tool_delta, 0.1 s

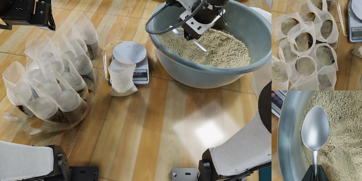R 146 315 415, -11 94 33, 71 -16 68, 5. L -241 238 354, 0 89 46, 100 2 -3, 98. Camera 545, 0 81 58, 100 1 0

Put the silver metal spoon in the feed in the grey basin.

R500564513503496532495
